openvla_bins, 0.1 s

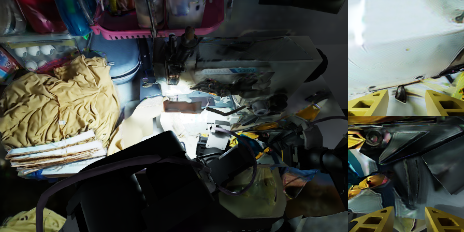R 376 123 631, -15 8 99, 99 -2 15, 30. L 124 70 635, 14 -46 88, 99 13 -9, 35. Camera 639, 3 -50 -87

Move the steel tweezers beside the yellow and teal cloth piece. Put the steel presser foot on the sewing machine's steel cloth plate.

128 128 128 128 128 128 81 128 128 128 127 127 128 98
